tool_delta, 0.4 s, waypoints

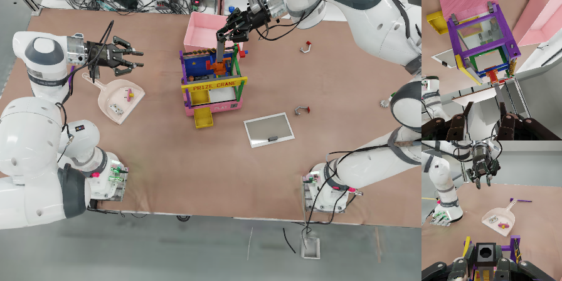R 45 651 626, -84 52 -15, -17 1 99, 29. L -258 689 552, 88 43 21, -8 -30 95, 33. Camera 1090, 1 95 32, 100 -1 0

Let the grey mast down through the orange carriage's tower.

R492498502500499499472 L500500500501500501501
